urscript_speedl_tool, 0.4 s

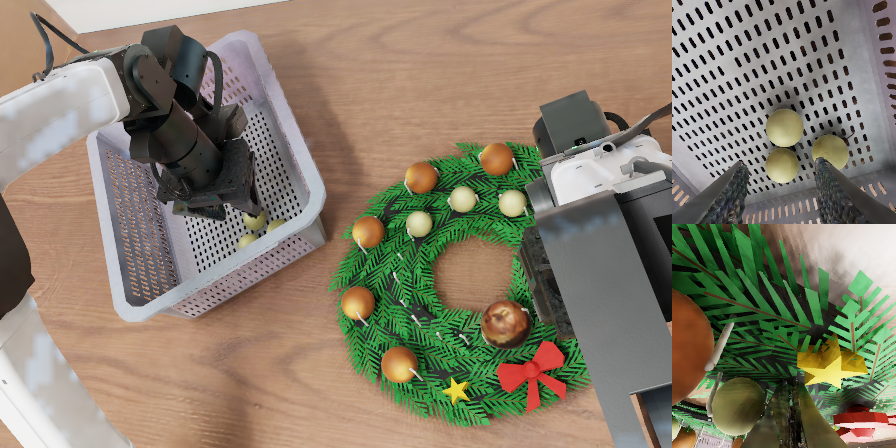R -58 669 287, -38 92 4, 16 10 -98, 0. L -398 636 469, -4 100 1, 100 4 -8, 39. Camera 699, -33 79 52, 92 39 0

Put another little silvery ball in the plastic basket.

speedl(in_tool([0.000, 0.000, 0.000, 0.00, 0.00, 0.00]), a=5) # right
rq_move(255) # right
speedl(in_tool([0.000, 0.001, 0.003, 0.00, 0.00, 0.00]), a=5) # left
rq_move(148) # left
